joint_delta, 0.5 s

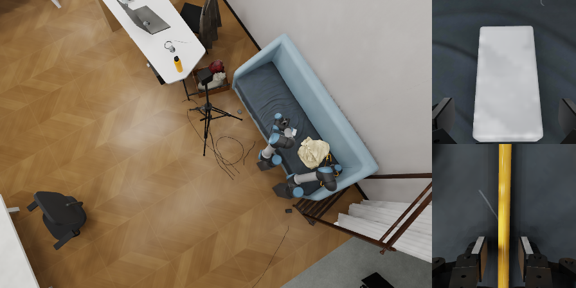R joints -195 -61 120 -149 -90 -55, 523 -215 480, 0 0 -100, 64 -77 0, 28. L joints -142 -74 126 -141 -129 91, 374 479 599, 39 -50 -78, -79 -61 0, 85. Camera -713 368 3077, 9 15 -98, 86 -52 0

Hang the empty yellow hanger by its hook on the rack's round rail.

R500501502497500501500 L500500500500500500501
